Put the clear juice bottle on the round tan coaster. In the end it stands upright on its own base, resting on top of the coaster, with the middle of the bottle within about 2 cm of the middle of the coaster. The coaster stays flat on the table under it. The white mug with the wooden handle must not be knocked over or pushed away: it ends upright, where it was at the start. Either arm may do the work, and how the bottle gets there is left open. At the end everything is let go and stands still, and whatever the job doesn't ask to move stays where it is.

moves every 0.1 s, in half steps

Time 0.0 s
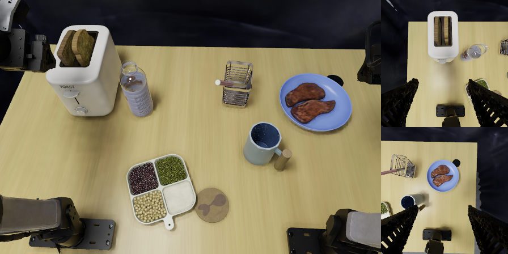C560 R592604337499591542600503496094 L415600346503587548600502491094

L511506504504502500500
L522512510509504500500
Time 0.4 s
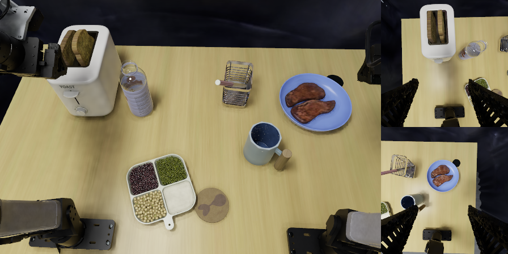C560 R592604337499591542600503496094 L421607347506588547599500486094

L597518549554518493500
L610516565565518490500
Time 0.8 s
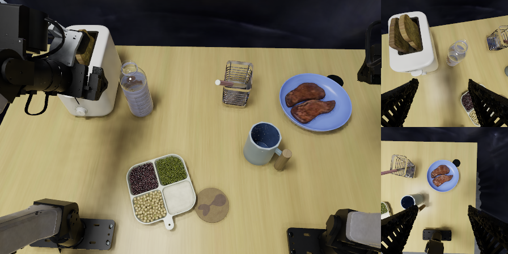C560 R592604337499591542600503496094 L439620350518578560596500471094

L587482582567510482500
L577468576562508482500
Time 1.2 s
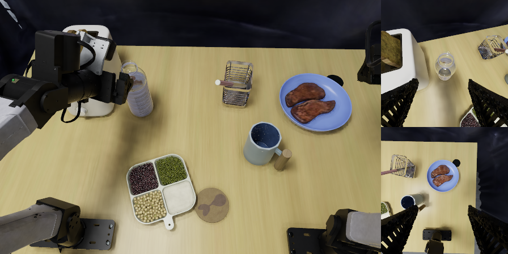C560 R592604337499591542600503496094 L451624357527564572593501464094

L521450537531494490500
L510458528522494494500
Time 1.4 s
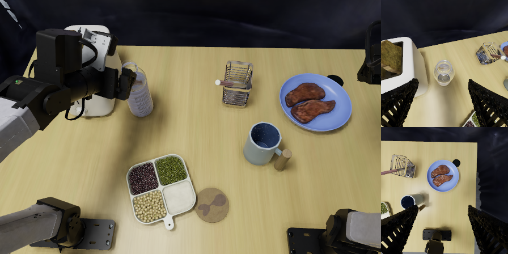C560 R592604337499591542600503496094 L453622359528560575593501465094

L504472518515494494500
L501478514511496497500
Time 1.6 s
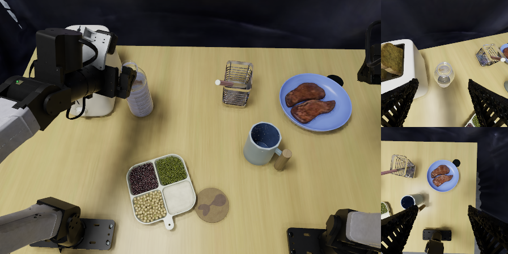C560 R592604337499591542600503496094 L453621360527558576594502465094

L502480513509496496500
L500480512509496496500
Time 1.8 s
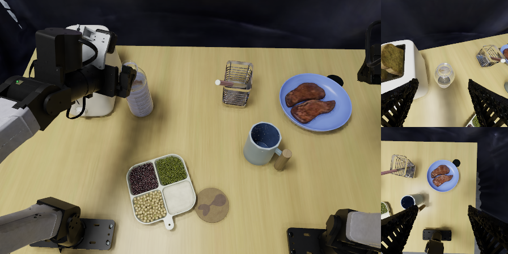C560 R592604337499591542600503496094 L453620360527557577594502466094

L501484510508498498500
L501488507505498498500
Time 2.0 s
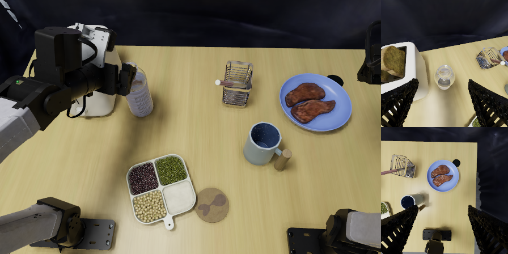C560 R592604337499591542600503496094 L453619361527556579594502466094

L501492503
L502496501
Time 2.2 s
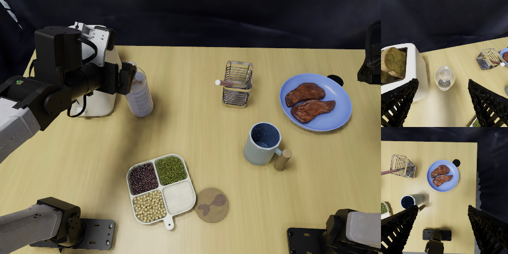C560 R592604337499591542600503496094 L453619362527555579594502467094

hold
hold
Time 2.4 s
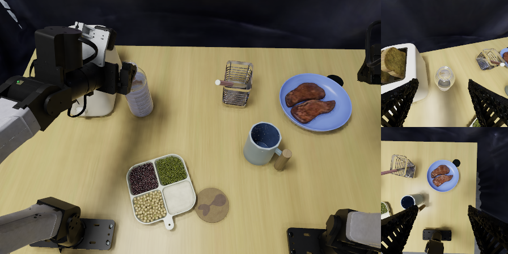C560 R592604337499591542600503496094 L453619362527555579594502467094

hold
L504508509
L506516517
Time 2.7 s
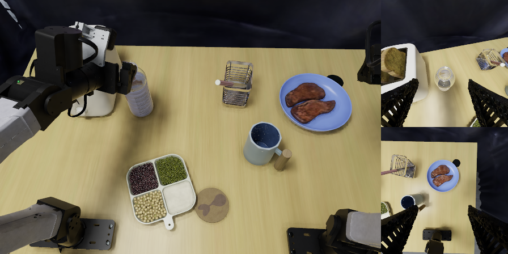C560 R592604337499591542600503496094 L453619362527555579594502467094

L516534538
L523550554
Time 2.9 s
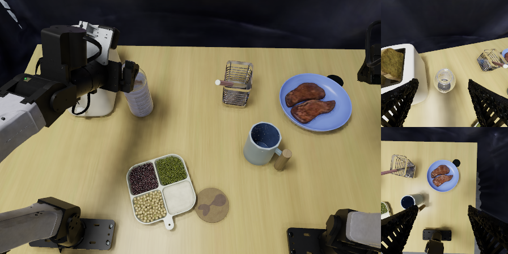C560 R592604337499591542600503496094 L454622365527555579594502467094

L525556559
L524552556503502499500
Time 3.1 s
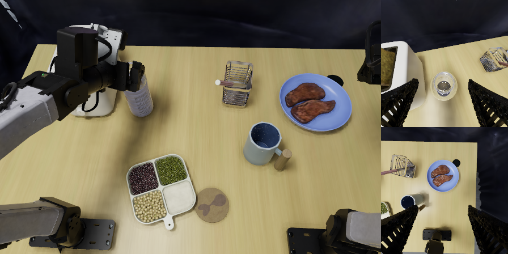C560 R592604337499591542600503496094 L456626369526557578594502467094

L517532544505502498484
L513518535506502497484
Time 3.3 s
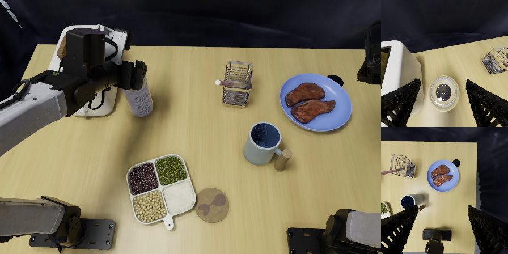C560 R592604337499591542600503496094 L457631373527557578594502467082

L508506518505502498492
L504504509
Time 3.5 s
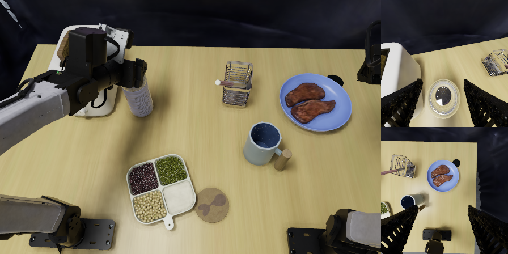C560 R592604337499591542600503496094 L458631375527555579594502467078

L503504504
L502508501
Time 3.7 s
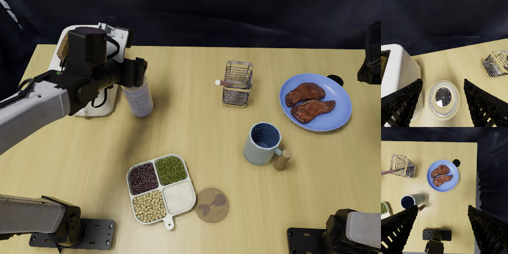C560 R592604337499591542600503496094 L458630375527554580594502467078

L501510498
L501510498
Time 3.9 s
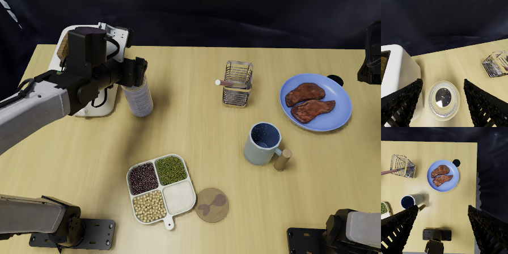C560 R592604337499591542600503496094 L458630375527554580594502467078

L501510498
L501510498
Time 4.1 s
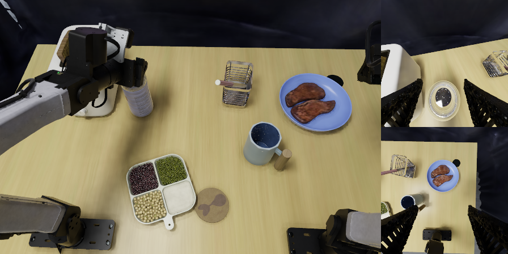C560 R592604337499591542600503496094 L458631375527554579594502467078

L501508498
L501504498
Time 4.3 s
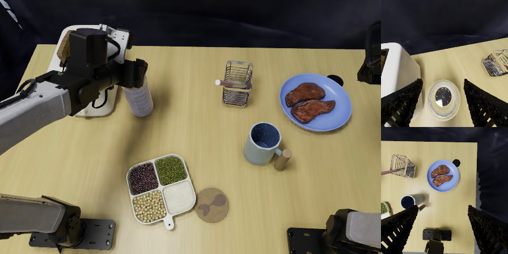C560 R592604337499591542600503496094 L458631375527555579594502467078

hold
hold
hold
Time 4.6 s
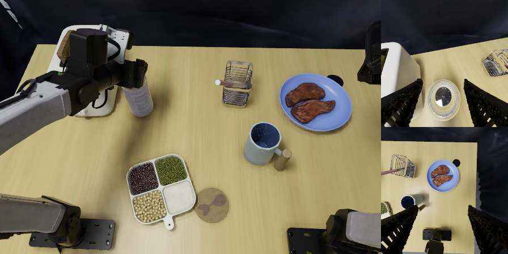C560 R592604337499591542600503496094 L458631375527555579594502467078

L500498500500500500460
L500498500500500500460
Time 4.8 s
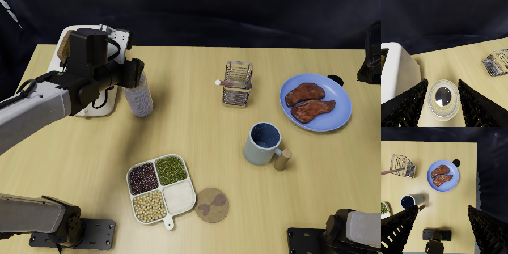C560 R592604337499591542600503496094 L458631375527555579594502467048

L500498500500500500460
L500498500500500500461
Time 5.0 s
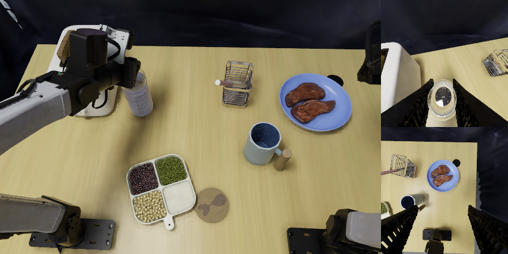C560 R592604337499591542600503496094 L458631375527555579594502467038

L500498500500500500463
L500498500500500500463
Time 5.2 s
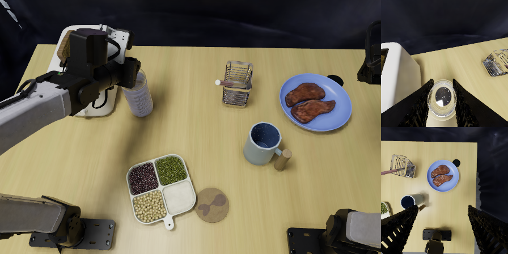C560 R592604337499591542600503496094 L458631375527555579594502467038

L500498500500500500463
L501486498500504500490
L503472495500508500490
L519448474500518500490
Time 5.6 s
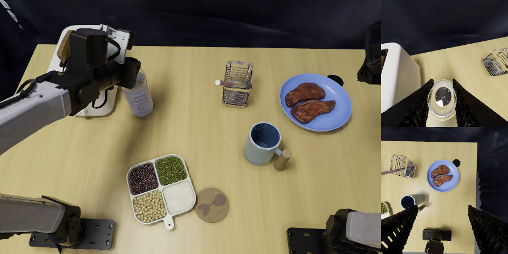C560 R592604337499591542600503496094 L459631375528556578594502465038

L534424455500526500490
L557404422502536496490
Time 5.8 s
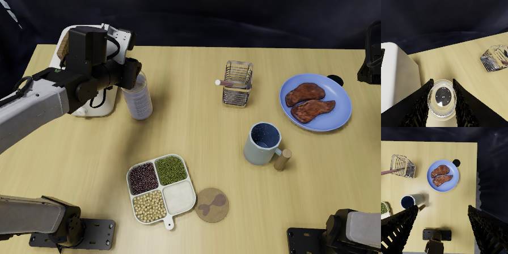C560 R592604337499591542600503496094 L460630372531558575592503461038

L576386396506544494490
L589392375506550494490
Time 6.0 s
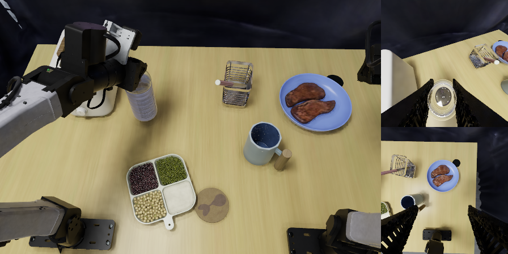C560 R592604337499591542600503496094 L467622364540556572587502451038

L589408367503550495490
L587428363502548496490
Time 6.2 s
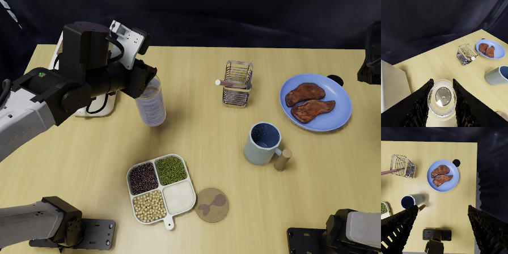C560 R592604337499591542600503496094 L475617355549556567579502439037

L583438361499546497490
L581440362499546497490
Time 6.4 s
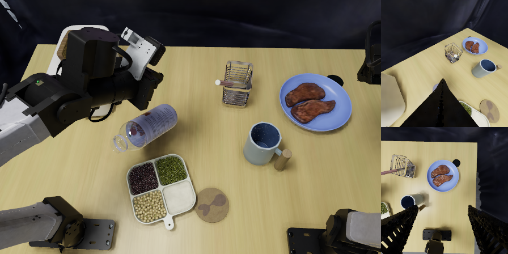C560 R592604337499591542600503496094 L483613344559555560570503429000

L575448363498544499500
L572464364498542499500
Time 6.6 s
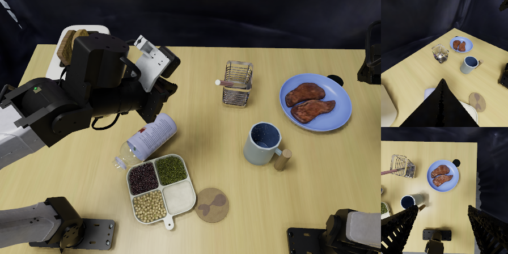C560 R592604337499591542600503496094 L492610333567554550559503419000

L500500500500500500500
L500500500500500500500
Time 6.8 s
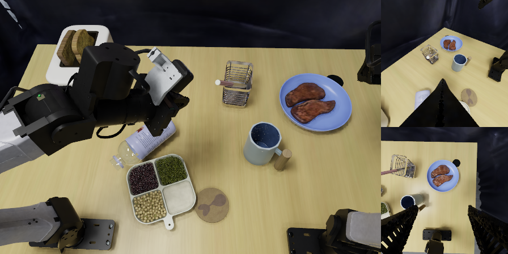C560 R592604337499591542600503496094 L494610330569555548556503417000

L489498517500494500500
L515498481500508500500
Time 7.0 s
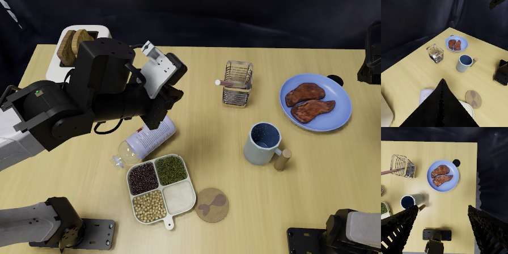C560 R592604337499591542600503496094 L493610331568555549557503418000

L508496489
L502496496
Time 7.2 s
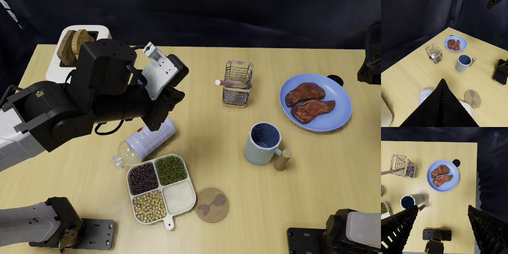C560 R592604337499591542600503496094 L493610330568555548556503417000

L502496496
L488504493501502503540
L473514492501504507540
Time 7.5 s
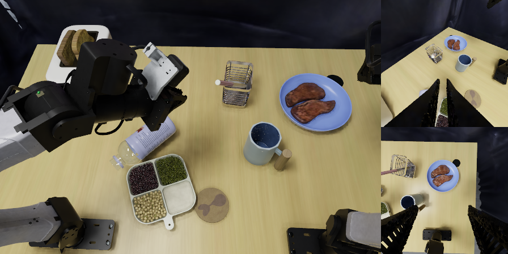C560 R592604337499591542600503496094 L493610330568555548556504417027

L433536484493508517540
L398556474483512527525
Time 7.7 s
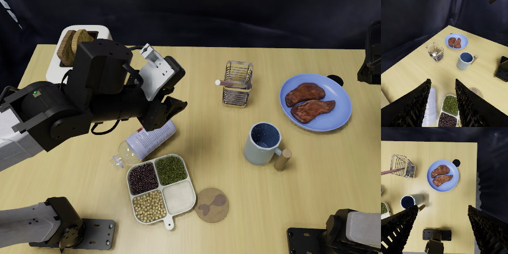C560 R592604337499591542600503496094 L489612331566558548556505417053

L366580461469510531516
L357600444457512533500
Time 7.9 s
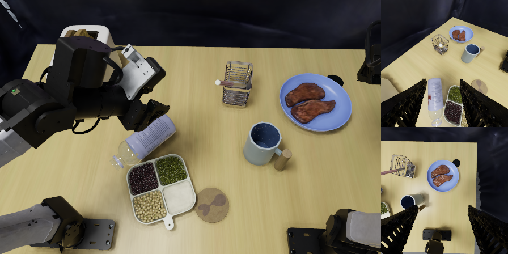C560 R592604337499591542600503496094 L478616332561564546557505418063

L357620428444508531500
L363628418440504526500
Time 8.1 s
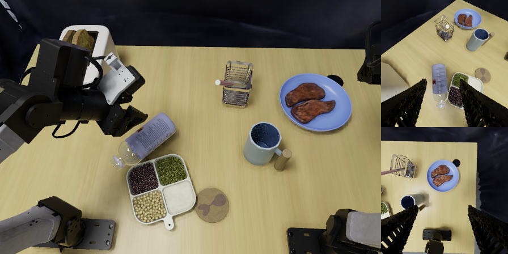C560 R592604337499591542600503496094 L465625331554574540560500420063

L377628407439500519500
L389624403442498514500
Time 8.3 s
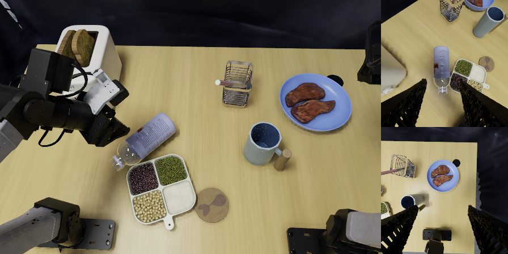C560 R592604337499591542600503496094 L456633329549581534563495422063

L418606409450500507500
L441592417460500503500
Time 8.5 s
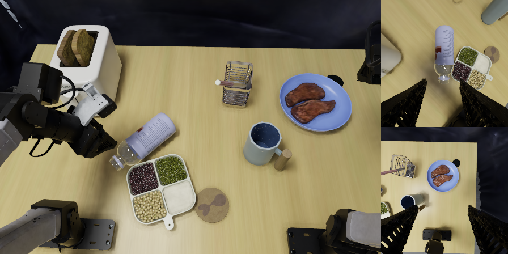C560 R592604337499591542600503496094 L445643323543587525567488427063

L471568432469504499500
L490552444475504495500
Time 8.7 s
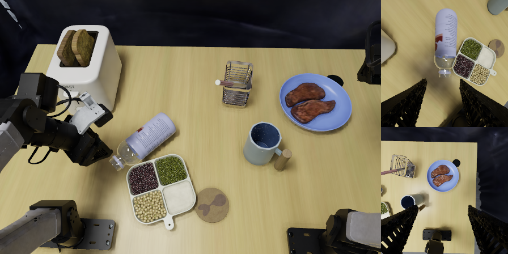C560 R592604337499591542600503496094 L442649320542588521567486427063

L501530457481506494500
L506516464483504493500
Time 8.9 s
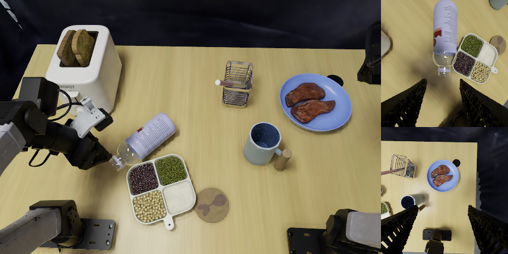C560 R592604337499591542600503496094 L442651319542589520567485427063

L508508468486502492500
L508506468486502492500
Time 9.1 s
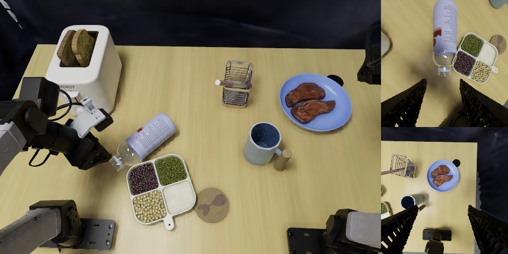C560 R592604337499591542600503496094 L442651319542589519566485426063

L508506468486500492500
L508506468486500492500
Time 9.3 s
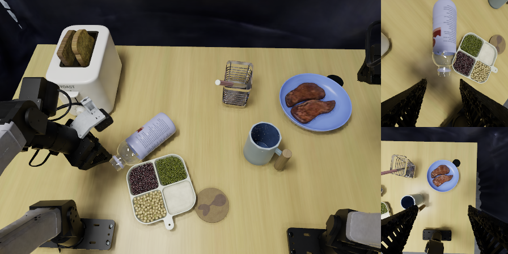C560 R592604337499591542600503496094 L442651319543589518566484426063

L507506470488500493500
L505504475489500496500
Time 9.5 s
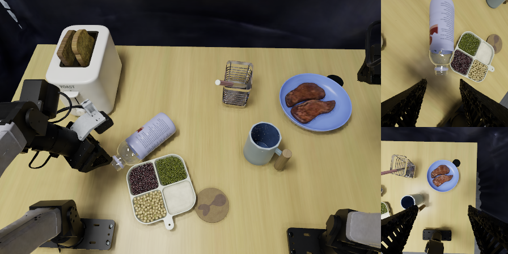C560 R592604337499591542600503496094 L442652317544588516565480427063

L504502484494500499500
L502500492
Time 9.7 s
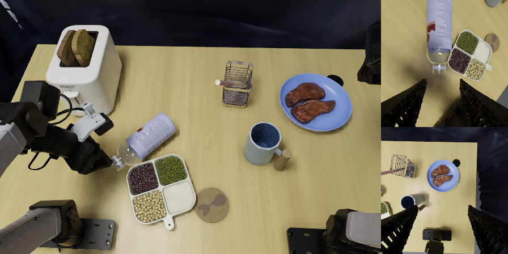C560 R592604337499591542600503496094 L443652316545588514565478427063

hold
hold
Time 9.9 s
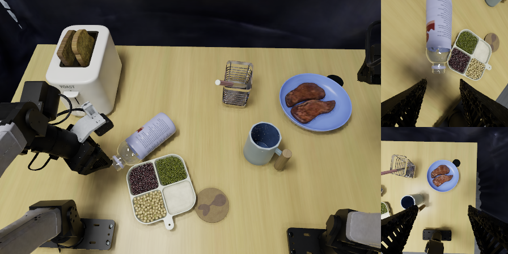C560 R592604337499591542600503496094 L443652315545588514565478427063

hold
hold
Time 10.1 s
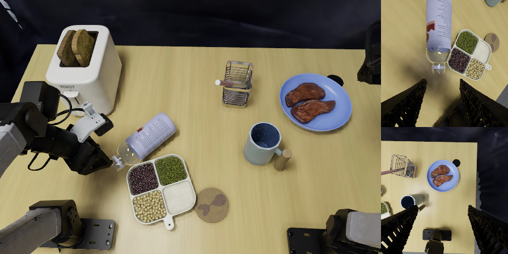C560 R592604337499591542600503496094 L443652315545588514565478427063

hold
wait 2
L503514504
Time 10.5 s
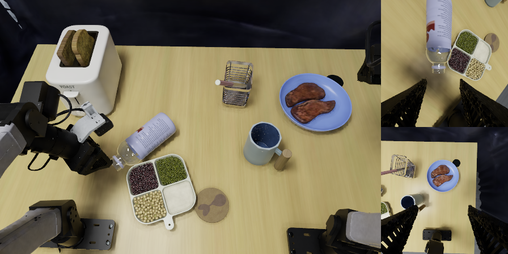C560 R592604337499591542600503496094 L443652315545588514565478428063

L504528505
L508548514
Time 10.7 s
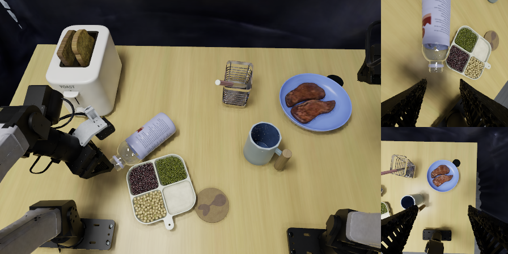C560 R592604337499591542600503496094 L443655313545589510565476428063

L512558527506498501500
L514564537508498502500
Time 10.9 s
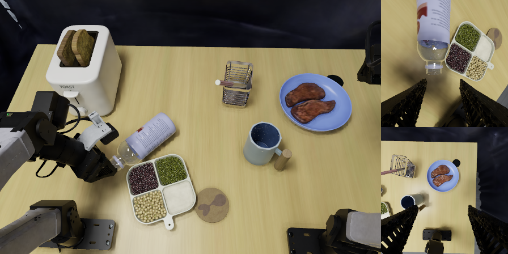C560 R592604337499591542600503496094 L445660312545589509565474428063

L513566543510498503500
L506556547514496503500
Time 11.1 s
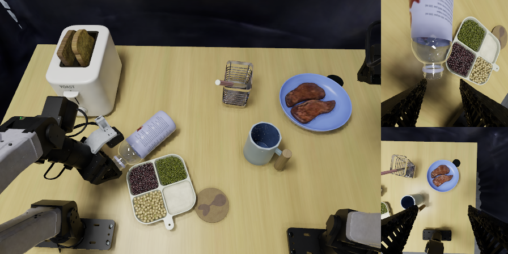C560 R592604337499591542600503496094 L446665313546589508564473428063

L503550545516496504500
L498538540515496506500
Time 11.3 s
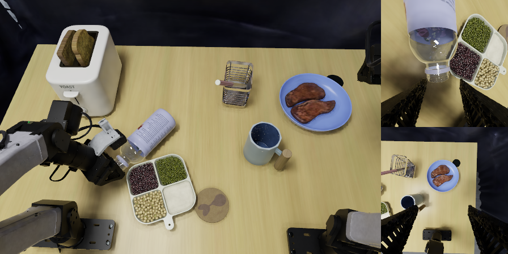C560 R592604337499591542600503496094 L447669314546588509565474428063

L498526538513498505500
L495514534512498507500
